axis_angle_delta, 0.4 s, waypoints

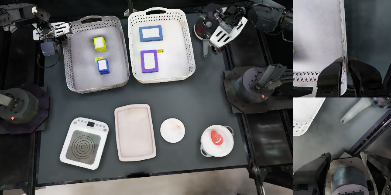R 140 -331 142, -1 0 -100, 63 -78 0, 52. L 279 296 50, -1 -15 -99, -8 99 -15, 3. Camera -232 -28 833, 28 -1 -96, -8 -100 -1

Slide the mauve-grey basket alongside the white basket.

right position: 0.0 0.0 0.0; gripper: 5.3
left position: 1.1 -1.3 0.2; rotation: 0.01 -0.15 -0.99 3.5; gripper: 0.0
